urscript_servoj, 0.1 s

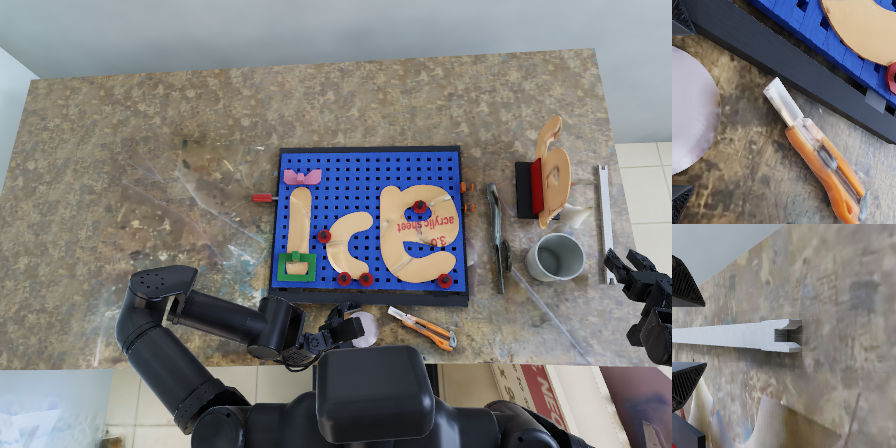R joints 75 -67 -59 -99 103 -23 -6, 366 -640 57, 71 -7 -70, 10 100 0, 43. L joints 93 130 42 -144 69 17 37, 188 2 -2, 22 -61 -76, -94 -34 0, 103. Camera 145 -14 1127, 28 9 -95, 1 -100 -9
servoj([1.3117, -1.1627, -1.0243, -1.7269, 1.7956, -0.4071, -0.1055]) # right
rq_move(149) # right
servoj([1.6181, 2.2665, 0.7411, -2.5174, 1.2019, 0.3014, 0.6375]) # left
rq_move(0) # left

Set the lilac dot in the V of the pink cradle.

rq_move(152) # right
servoj([1.5990, 2.2428, 0.7311, -2.5397, 1.1986, 0.3127, 0.6318]) # left
rq_move(4) # left
